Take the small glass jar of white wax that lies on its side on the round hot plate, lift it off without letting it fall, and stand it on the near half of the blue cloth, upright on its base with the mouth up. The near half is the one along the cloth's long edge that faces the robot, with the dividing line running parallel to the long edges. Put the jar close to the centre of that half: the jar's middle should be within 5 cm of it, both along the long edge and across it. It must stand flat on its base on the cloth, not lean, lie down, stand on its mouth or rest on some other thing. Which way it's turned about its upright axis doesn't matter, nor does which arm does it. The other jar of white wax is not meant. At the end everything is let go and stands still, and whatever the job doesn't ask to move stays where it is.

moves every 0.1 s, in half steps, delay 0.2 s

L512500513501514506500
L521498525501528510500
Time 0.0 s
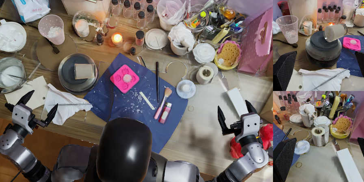C576 R576764304476526593597509522083e556770237 L434765310549527583586497450082e439772245

L528500533502538514500
L531504534500540514500e452470522
L531506534500538514500e450466522
L533504534502540512500
L533504534504540512495
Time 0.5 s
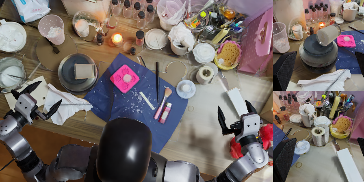C576 R576764304476526593597509522083e556770237 L439765316564532570573504431082e432769250

L530506532502540514495
L528510533500538514495e466464549
L526512533500538514500e468458550
L528510533502540512500
L529508535504540512500
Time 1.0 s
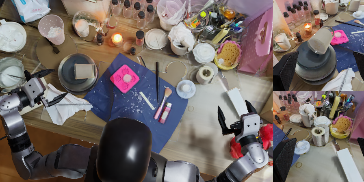C576 R576764304476526593597509522083e556770237 L445767323579539548548511413077e425762260

L526510531502536514500
L519512526500530514500e495466555
L513512521500524512500e493464543
L507504511501516506500
L507500511502512502500
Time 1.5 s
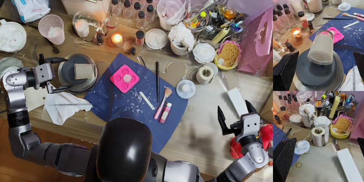C576 R576764304476526593597509522083e556770237 L452769330585547525520515403077e422756274

L508496513504512503500
L506494515504512503500e499476526
L502498512503510506500e497474521
L504494512504508503500
L506494513504508501500
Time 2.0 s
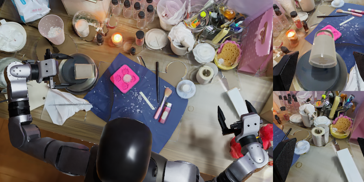C576 R576764304476526593597509522083e556770237 L454771332585550515509515402077e423753280

L504492514504508503500
L502492512504506501500
L499490508
L499488506
L499486506
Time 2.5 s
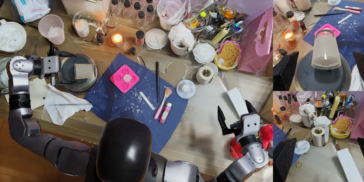C576 R576764304476526593597509522083e556770237 L455772334585551510503515401077e423750283

L497484506
L497484506506500499500
L499486506
L499490504
hold
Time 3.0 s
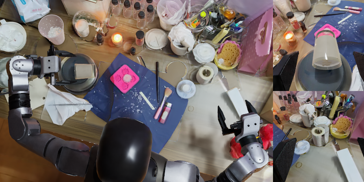C576 R576764304476526593597509522083e556770237 L455771334585551510502516401077e423749284

hold
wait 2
L506510497
L511518495
L518524496
L522528497
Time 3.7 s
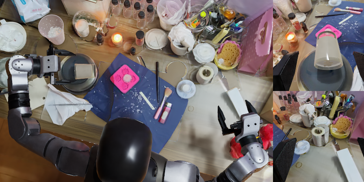C576 R576764304476526593597509522083e556770237 L455771334585551511503517401077e423749284

L522530499e500498500
L520530499e498496502
L522528501
L523526505
L521528505
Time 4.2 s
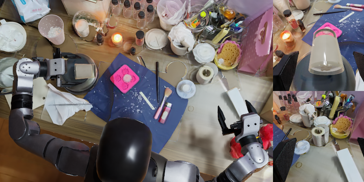C576 R576764304476526593597509522083e556770237 L459776334585552511502517401077e423750283

L519530504
L517524504
L515520504
L510514503e501494508
L508510501e501492506
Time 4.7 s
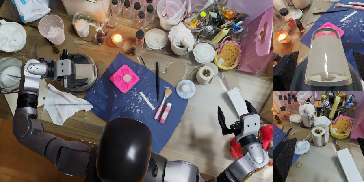C576 R576764304476526593597509522083e556770237 L463781335585551511502517401077e425752284

L504506499
L504504501
L504502501500500500460
L504502501500500500460
L504502499500502500460
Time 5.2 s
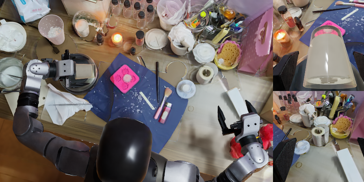C576 R576764304476526593597509522083e556770237 L463783335585552511502517401070e425751285

L502502500500502500460
L502502500500500500460
L500502500500500500460
L502492500
L500482498
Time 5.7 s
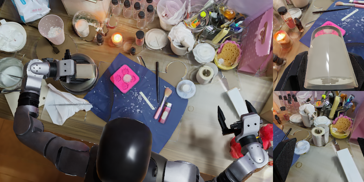C576 R576764304476526593597509522083e556770237 L464783335585551510502517401050e425751285

L502472498508510503490
L502466500517516506490
L502464500525524509490
L500468498526526511490
L501468496530528512490
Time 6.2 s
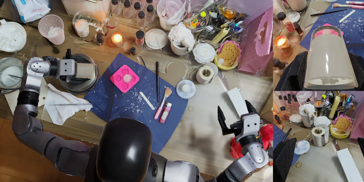C576 R576764304476526593597509522083e556770237 L465780335584553507495521402050e425750286

L503470494530528512490e498474512
L501480496521520509490e497478508
L502488498510510503490
L502496500
L500492502
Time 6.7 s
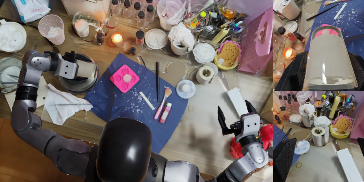C576 R576764304476526593597509522083e556770237 L465775334580560501474536410050e425746288

L501492504
L500492502
L500494502
L500494502
hold
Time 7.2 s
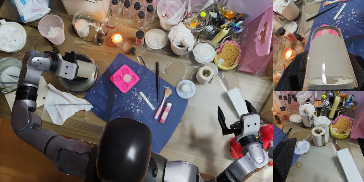C576 R576764304476526593597509522083e556770237 L465774334580559501474537411050e425746288

hold
L507506493509512505490
L516512484520522512490
L523520477527532519490
L525524473527534519490
L523526473525534519490
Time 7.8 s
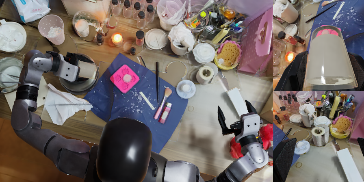C576 R576764304476526593597509522083e556770237 L467775333579562500467543416050e425746288

L525524475526536517490e503492506
L527524474526536517490e503490508
L525526473525536519490
L523528471524536517490
L523526473526536517490
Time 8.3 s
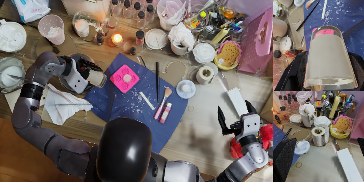C576 R576764304476526593597509522083e556770237 L472778328569572495441552438050e425745289

L525524473526538515490
L525524475526538515490
L525524475526536515490
L525524475526536515490
L525522477526536513490
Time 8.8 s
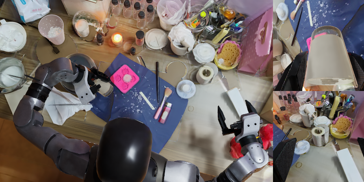C576 R576764304476526593597509522083e556770237 L477783323558581492422553467050e426746290

L525522477526538513490
L524522479528538513490
L524522479528536513490
L523522477528536513490
L525520477528536511490
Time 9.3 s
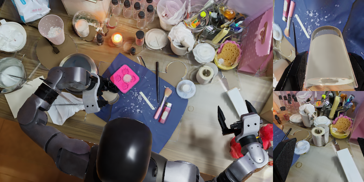C576 R576764304476526593597509522083e556770237 L482787318548587494413549500050e429749292

L525522477528536511490
L523522477530536510490
L523524477530536510490
L521524477530536510490
L523526477530536510490
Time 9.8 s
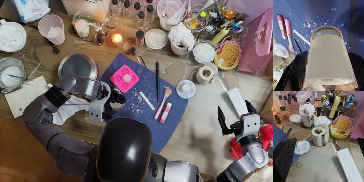C576 R576764304476526593597509522083e556770237 L488790314541591501414538534050e432752293

L521524475530534510490
L521524475530534510490
L521524475532534510490
L523524475531534508490
L523524475531534508490
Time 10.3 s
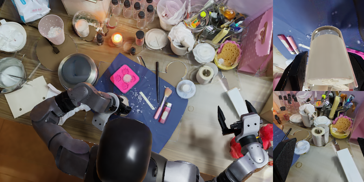C576 R576764304476526593597509522083e556770237 L493794309537592512425522562050e436757293

L522524479531532508490
L520524479531530506490
L512518486523520505490
L507518491512510502490
L505518493
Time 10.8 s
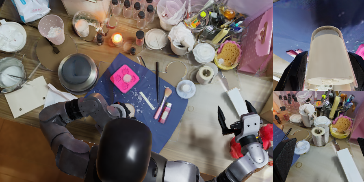C576 R576764304476526593597509522083e556770237 L498797304537590524441503581050e440762293

L505518493e501506496
L507516495e502504498
L507516493
L507512495
L505512493
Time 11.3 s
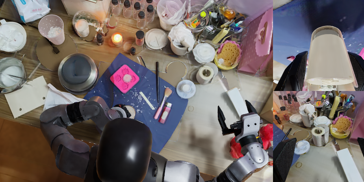C576 R576764304476526593597509522083e556770237 L498800304537589526444499583050e440763291

L505514493
L505514493
L505510493
L505508491
L503508492
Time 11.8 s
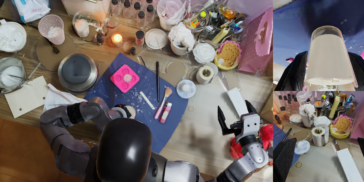C576 R576764304476526593597509522083e556770237 L498802304537589526443499582050e440764291

L503508490
L503508492
L503508490
L501508490
L501506490
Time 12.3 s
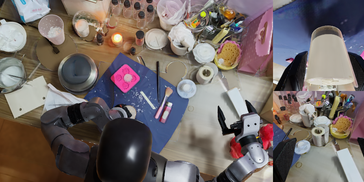C576 R576764304476526593597509522083e556770237 L499802304537589527443499582050e440764290

L501506490
L501506490
L499506492
L499506492
L499506492
L499506492
L499506492
L499504494496502501508
L500502498
L500504498496502502524
L498504496498502502524
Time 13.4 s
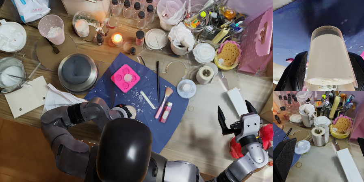C576 R576764304476526593597509522083e556770237 L499802305538589527444499583051e440764290

L500500498500500500514
L502498498
hold
hold
hold
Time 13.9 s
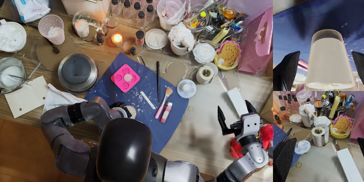C576 R576764304476526593597509522083e556770237 L499803304537590525444500583073e440764291

L498478498500500500509
L493458495498500502509
L493444489494502503505
L490444483493502505500
L488446481491502507500
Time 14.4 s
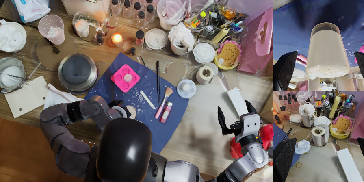C576 R576764304476527593597509522083e556770237 L498798304536589526444499583081e440761293

L485446480491500507500e492434535
L483448478489500509500e490428534
L481450476487498510500
L489472477487500508500
L492490487492498503500
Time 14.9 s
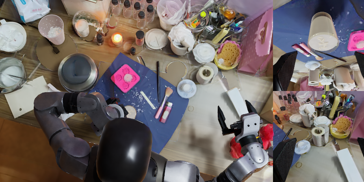C576 R576764304476527593597509522083e556770237 L495785302532592524445498583081e439749300

L497500494
hold
hold
L501498504
hold
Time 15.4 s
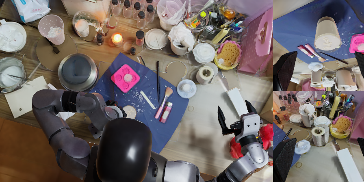C576 R576764304476527593597509522083e556770237 L494783300530593520445500583081e438746302

hold
hold
hold
hold
hold
hold
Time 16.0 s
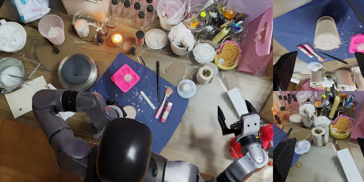C576 R576764304476527593597509522083e556770237 L494783300530594520444500583081e438746302

hold
hold
hold
hold
hold
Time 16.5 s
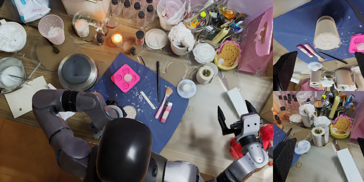C576 R576764304476527593597509522083e556770237 L494783300530593520444500583081e439746302

hold
hold
hold
hold
hold
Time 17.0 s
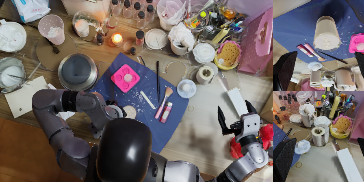C576 R576764304476527593597509522083e556770237 L494783300530593520444500583081e439746302

done
